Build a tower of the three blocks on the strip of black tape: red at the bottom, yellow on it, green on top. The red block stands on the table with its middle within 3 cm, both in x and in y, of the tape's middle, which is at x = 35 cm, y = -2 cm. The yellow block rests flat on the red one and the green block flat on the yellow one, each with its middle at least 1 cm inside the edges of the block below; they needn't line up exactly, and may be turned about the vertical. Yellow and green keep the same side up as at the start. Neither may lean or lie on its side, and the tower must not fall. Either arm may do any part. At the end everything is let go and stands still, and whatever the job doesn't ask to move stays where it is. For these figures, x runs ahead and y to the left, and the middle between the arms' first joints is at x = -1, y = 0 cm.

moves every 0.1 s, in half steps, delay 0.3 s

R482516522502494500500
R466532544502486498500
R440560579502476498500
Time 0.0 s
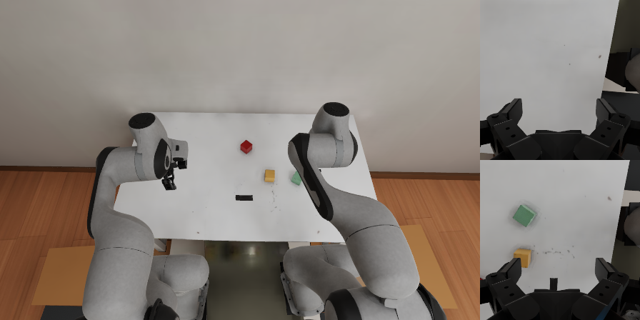C559 R562713365498600498506498400085e568646246 L436712356503600501508501400085e443647236

R416586603500468498500
R402604621496462498500
R397612629492460499500
R396610636492460501500
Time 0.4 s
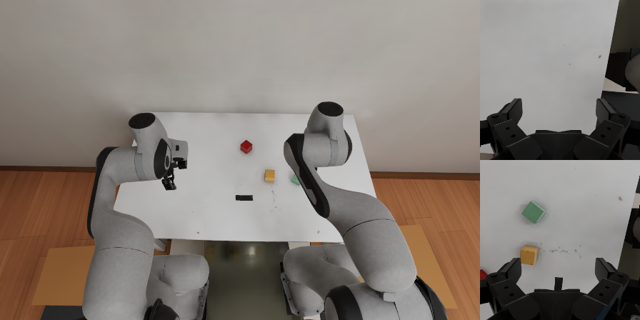C559 R558715371500600503512503401085e568644251 L436712356503600501508501400085e443647236

R396604640492460501500
R396600642492460503500
R398598639492460501500
R396598640494460501500
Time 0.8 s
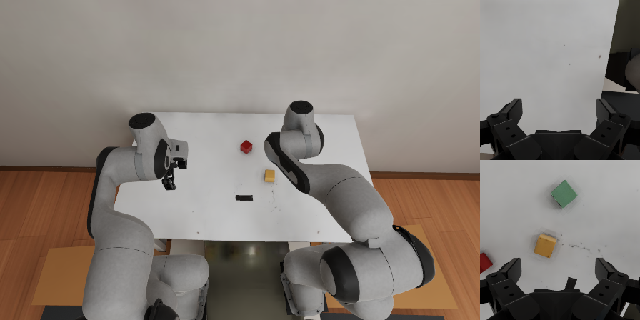C559 R544730388501600503530503405085e566639272 L436712356503600501508501400085e443647236

R396600640494460501500
R398602641496460500500
R400602643498460498500
R410598636498462496500
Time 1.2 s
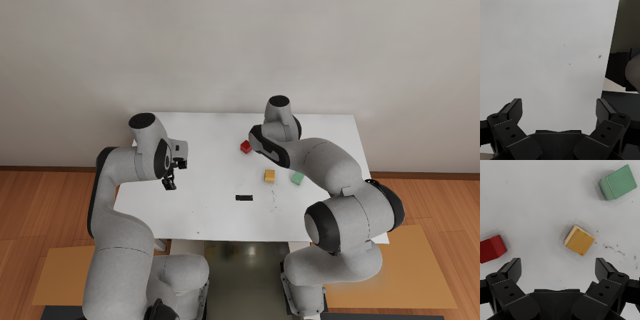C559 R529743407500600501548501412085e561639297 L436712356503600501508501400085e443647236

R417592627498464496500
R431576608500470496500
R445560590500476496500
R463544566500482496500
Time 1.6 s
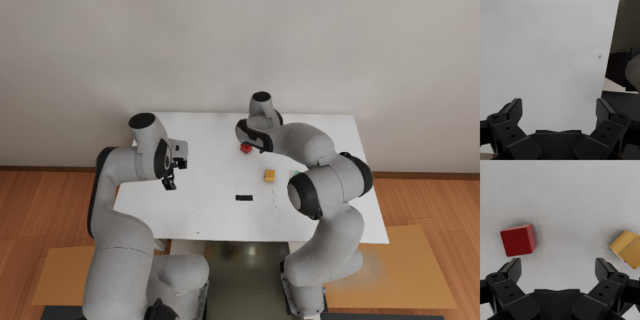C559 R515757424498600500563501423085e554647320 L436712356503600501508501400085e443647236

R473530549500484496500
R485518530500488496500
R494510517497492494500
R499506508497494494500
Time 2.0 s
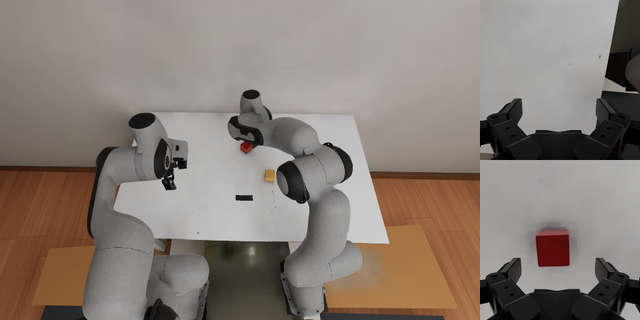C559 R506766436498600500571502430085e550657333 L436712356503600501508501400085e443647236

R500506504497494494500
R500508504499494494500
R502510504499496494500
R500510502
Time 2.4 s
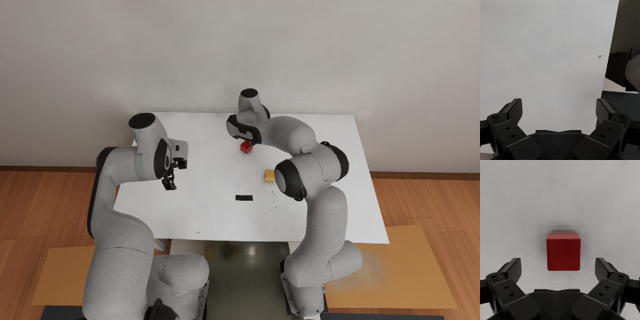C559 R505766439498600500573502431085e549659336 L436712356503600501508501400085e443647236

R498508502
R500504502
hold
hold
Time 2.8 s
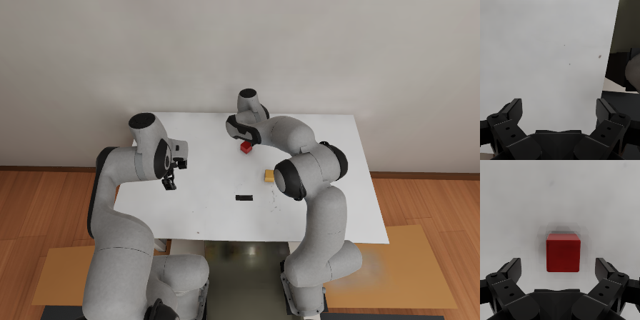C559 R505767439500600500574500433085e549660336 L436712356503600501508501400085e443647236

hold
hold
hold
hold
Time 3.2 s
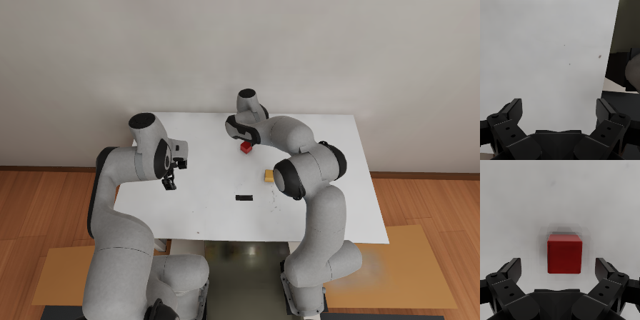C559 R505768439500600500574500433085e548661337 L436712356503600501508501400085e443647236

R507522493
R511546489
R511568489
R509582493
R508566497
R504544502
R504522502
R502508504
